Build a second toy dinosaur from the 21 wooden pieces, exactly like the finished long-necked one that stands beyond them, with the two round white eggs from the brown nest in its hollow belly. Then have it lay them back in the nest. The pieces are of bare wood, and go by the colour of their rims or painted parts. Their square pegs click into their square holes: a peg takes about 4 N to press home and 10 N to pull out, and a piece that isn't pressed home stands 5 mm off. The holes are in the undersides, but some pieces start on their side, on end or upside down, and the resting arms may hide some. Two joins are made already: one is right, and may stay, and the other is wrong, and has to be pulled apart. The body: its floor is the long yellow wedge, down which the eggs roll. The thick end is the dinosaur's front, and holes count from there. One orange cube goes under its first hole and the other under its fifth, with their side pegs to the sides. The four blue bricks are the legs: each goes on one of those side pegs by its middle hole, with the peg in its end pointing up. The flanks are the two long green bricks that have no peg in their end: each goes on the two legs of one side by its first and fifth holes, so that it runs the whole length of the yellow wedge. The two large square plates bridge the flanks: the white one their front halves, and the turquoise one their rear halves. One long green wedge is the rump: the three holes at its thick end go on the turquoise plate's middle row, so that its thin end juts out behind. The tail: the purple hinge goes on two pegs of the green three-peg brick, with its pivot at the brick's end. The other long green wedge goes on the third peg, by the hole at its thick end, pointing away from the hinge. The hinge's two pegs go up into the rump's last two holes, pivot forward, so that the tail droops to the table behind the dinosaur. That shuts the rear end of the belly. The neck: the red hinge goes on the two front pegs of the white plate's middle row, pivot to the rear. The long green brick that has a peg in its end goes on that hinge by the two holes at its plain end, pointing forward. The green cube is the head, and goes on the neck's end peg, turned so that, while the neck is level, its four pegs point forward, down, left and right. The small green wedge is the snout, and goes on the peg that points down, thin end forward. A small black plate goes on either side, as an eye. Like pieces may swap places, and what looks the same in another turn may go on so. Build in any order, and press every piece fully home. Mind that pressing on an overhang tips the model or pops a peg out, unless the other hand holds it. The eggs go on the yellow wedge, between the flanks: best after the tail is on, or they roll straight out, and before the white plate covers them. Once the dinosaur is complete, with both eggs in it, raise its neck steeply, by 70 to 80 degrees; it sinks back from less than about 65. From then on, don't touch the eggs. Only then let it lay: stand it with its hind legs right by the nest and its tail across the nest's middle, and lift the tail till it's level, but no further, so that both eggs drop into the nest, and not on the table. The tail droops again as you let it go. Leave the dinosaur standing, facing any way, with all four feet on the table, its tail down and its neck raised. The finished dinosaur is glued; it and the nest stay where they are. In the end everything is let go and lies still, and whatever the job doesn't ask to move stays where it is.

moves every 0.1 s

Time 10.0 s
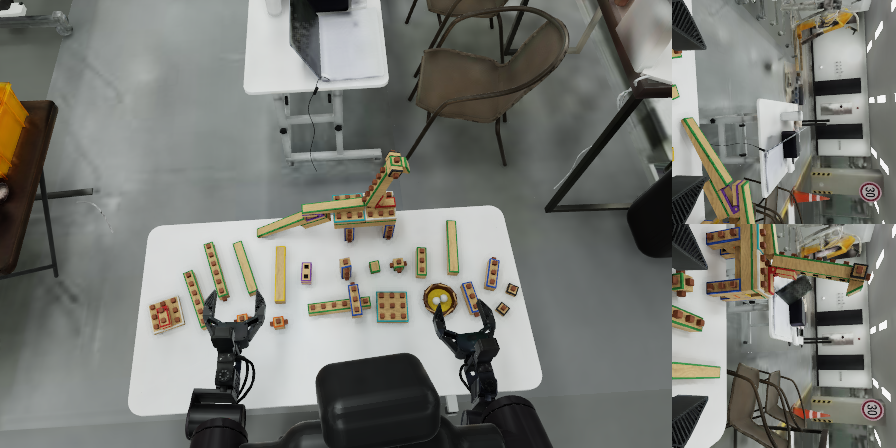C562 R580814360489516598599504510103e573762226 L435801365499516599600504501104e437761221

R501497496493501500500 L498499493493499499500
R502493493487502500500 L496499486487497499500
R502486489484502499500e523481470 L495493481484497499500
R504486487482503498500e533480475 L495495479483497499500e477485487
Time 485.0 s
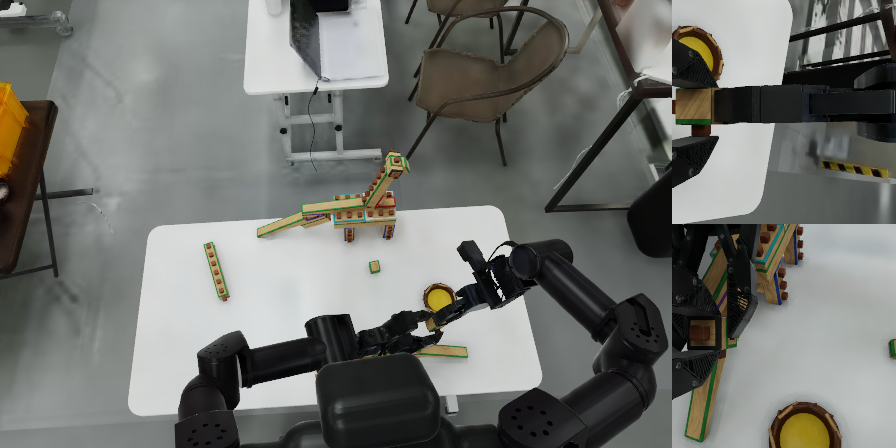C562 R568816342453587484582549528031e627718297 L567821340582550529533500406043e440754295

R505492500 L507489501
R506491501501501498490 L506490501
R505491501 L504493502
R503494502 L502496502
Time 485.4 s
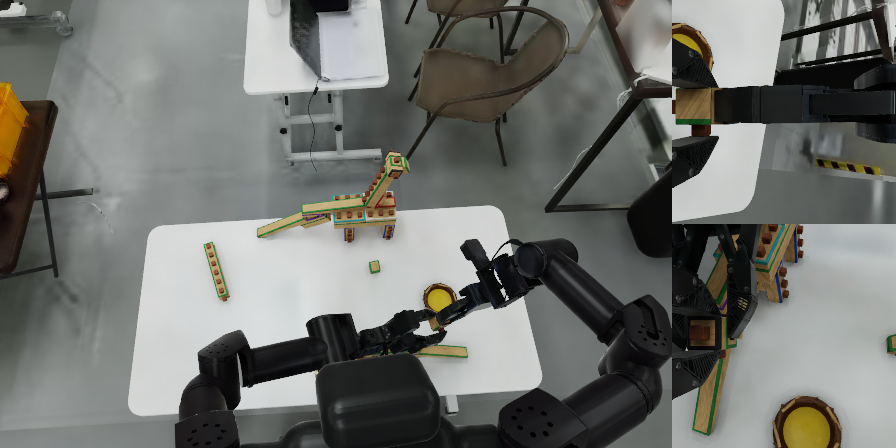C562 R569814342455588485584548527031e629716296 L569819340583547528532500405043e440754295

R501497502 L500499502
hold
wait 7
R500500500500500499518
R500500500500500499518
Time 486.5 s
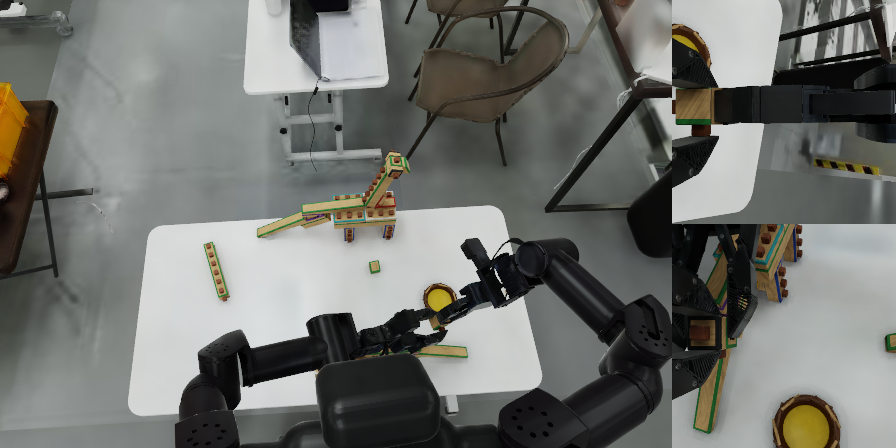C562 R570813342455588485584547527031e629716296 L570818340583547529532500405043e441754295

R500500500500500500516
R500501499500499500507
hold
hold
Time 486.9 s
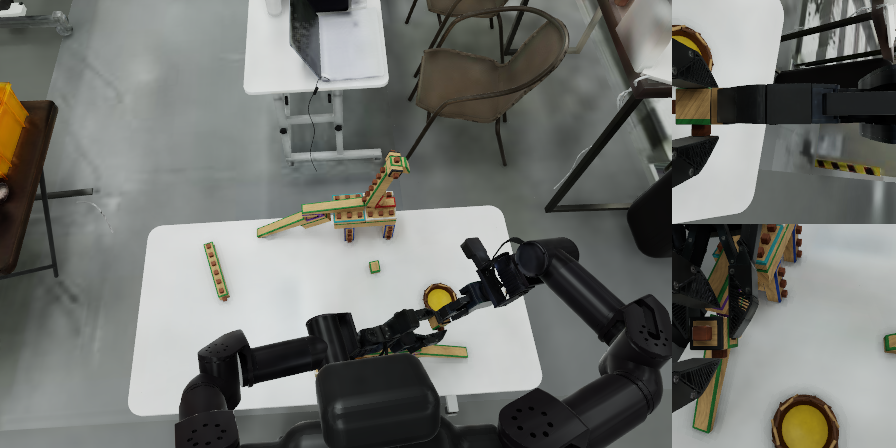C562 R570813343455588485584547528047e629716296 L569819340583548529532501405043e441754295

hold
hold
R504492503501500500500 L505500485
R507483508503501499500 L510500471
R509481511504502499500 L511502464
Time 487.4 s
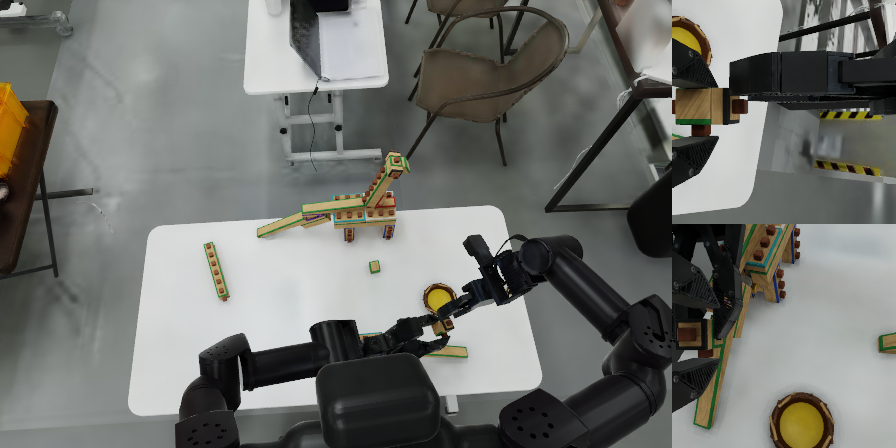C562 R571809344456589487584546528047e630714295 L571818334583547530533501406043e440755293

R497498516508503498511 L505497465499500498490
R487513522511504496511 L500491466499500496490
R484516514509503497508 L498493470499501496490
R484517512508503498500 L487489486500500494490
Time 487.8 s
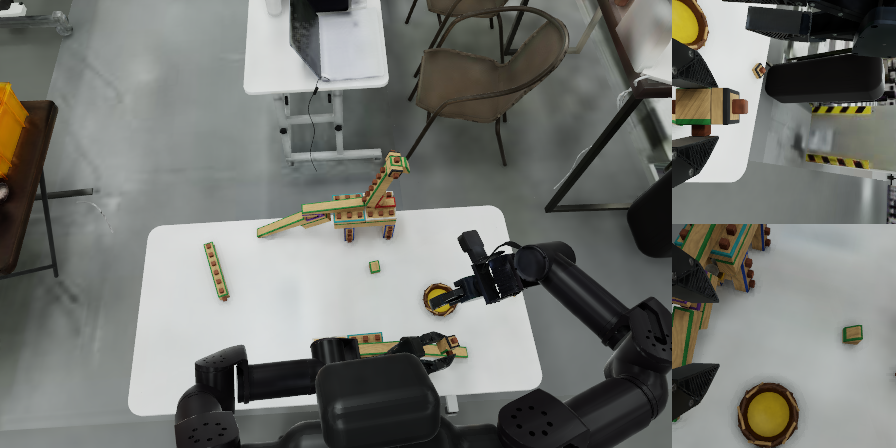C562 R567812353459591503587538530056e630715293 L572814324586542529533499406043e437757289

R483520514509503497500 L476482498500499492490e471499485
R481522514509503497500 L468481503500499491490
R486515505505502498500 L480488503500499494490
R488516505505502498500 L480489504500499495490
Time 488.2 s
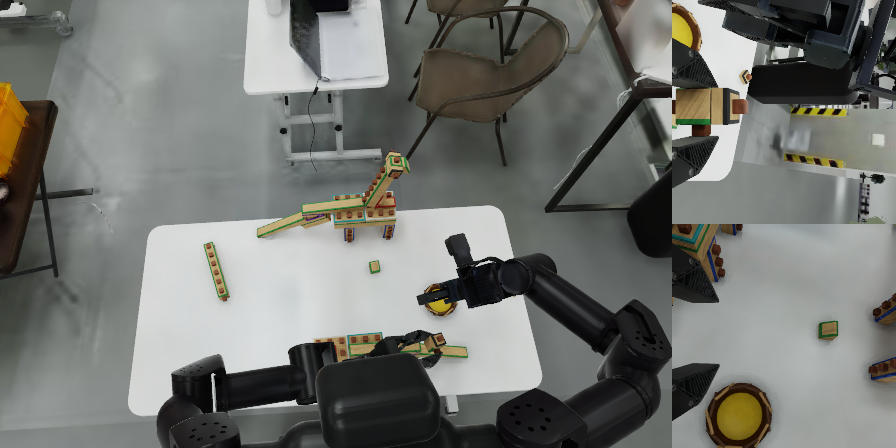C562 R561818359463592516590531531056e629720293 L563808324589533531533497406043e426756284

R485519513508503497500 L476481505500500492490
R480523512509503497500 L469480508500499491490
R486516504505502498500 L479490505500499495490
R487517505505502498500 L479491504500499494490
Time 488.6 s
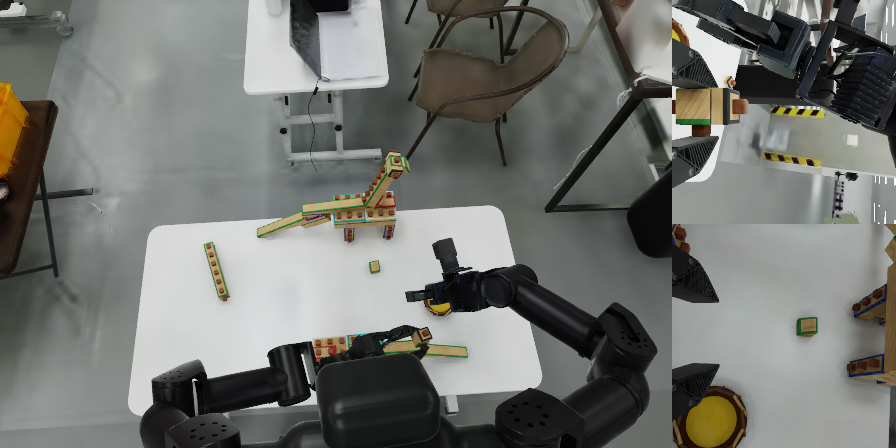C562 R555824365467590528592524530056e626725294 L553800326592522531533494406043e418753281

R486519514509503497500 L474485505500499491490
R480523513509503497500 L465488509500498491490
R487517504504502498500 L477494506500499495490
R487517506505502499500 L477498506500499494490
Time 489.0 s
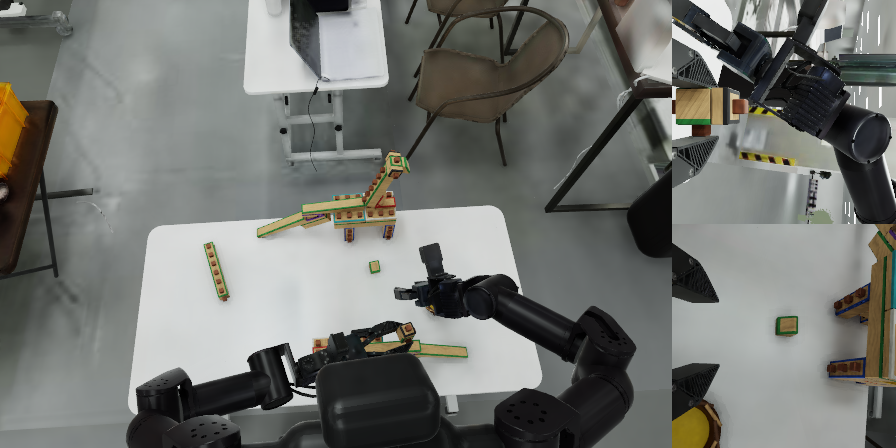C562 R549830371471587540594518529056e621732295 L543795328594511532533491406043e413752277

R487519515509503497500 L471493506500499490490e494503483
R481525512509504497500 L462498509500498490490e494503481
R486518504505502498500 L475501506499498494490
R488518504504502498500 L476505506500499494490
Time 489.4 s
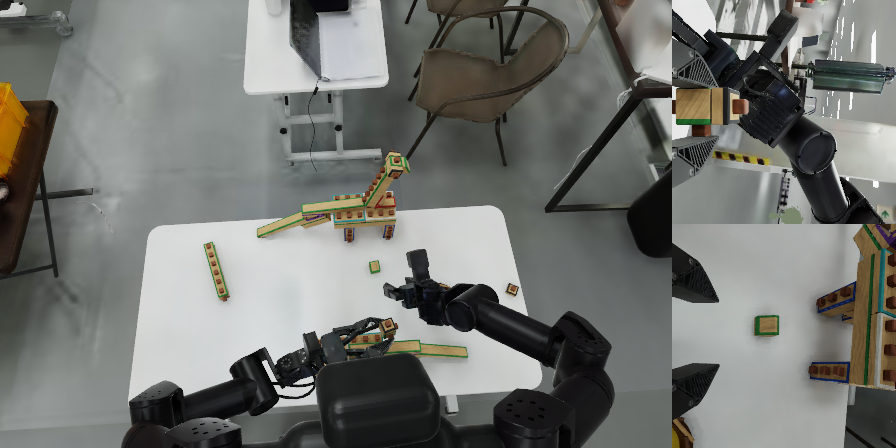C562 R543836377476583551596511527056e614739296 L532792330594499533533488406043e411753271

R487519514508504497500 L470501507501499490490
R480523514509504497500 L463507510500498489490
R486518504505502498500 L478505505499499493490
R488517505505502498500e478519496 L479508505500499494490
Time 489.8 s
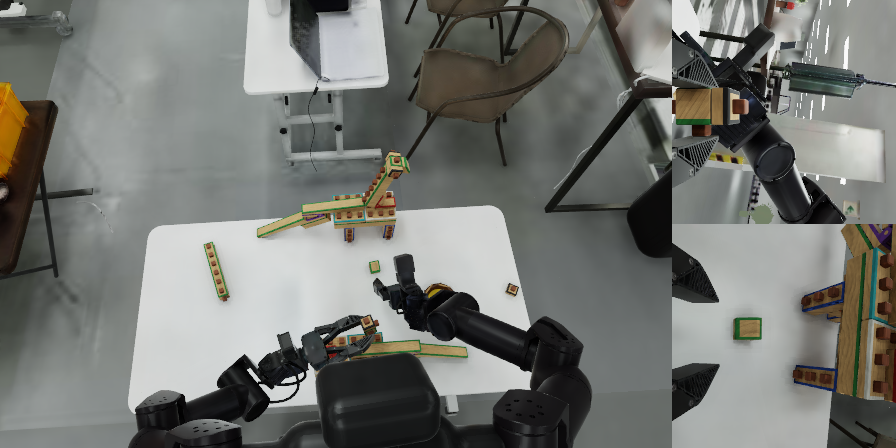C562 R537842383481577561597505524056e605746296 L520793332593486534531485406043e414756269

R488519514509503497500 L472506506501499490490
R482522512508504498500 L468513508500498491490
R487518505505503498500 L480510504499499494490
R494509500 L484507505500499495490
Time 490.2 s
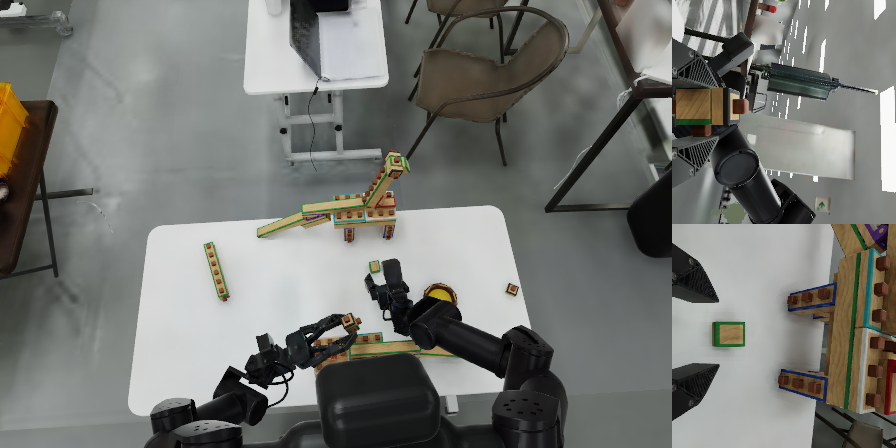C562 R532847387485570570598500521056e595753295 L510795334591475534530482406043e421760267

R500505498 L484505504500499494490
R502502498 L485506504500499495490
R501502498 L488505503500499496490
R501502498 L490504504500499497490
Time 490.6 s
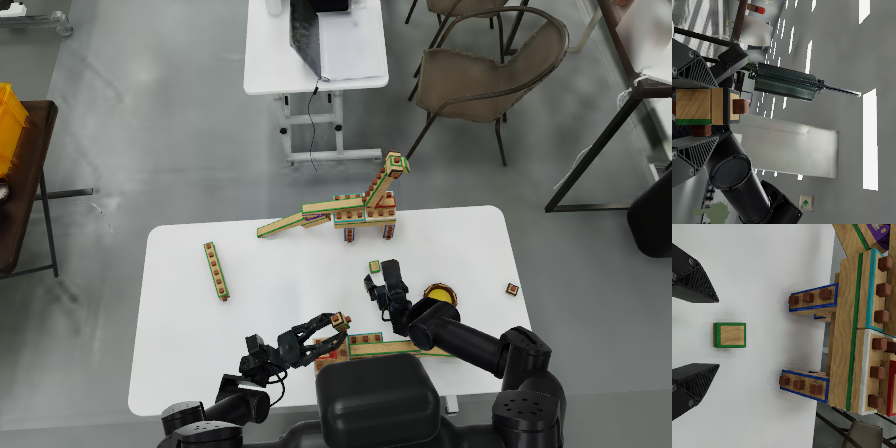C562 R532848387485570570598500521056e594753295 L504797335589469534530480406043e426762266

R502502498 L493503502500499497490
R501502498 L493503502
R501502498 L494503502500499498490
R502502498 L493502502500499497490
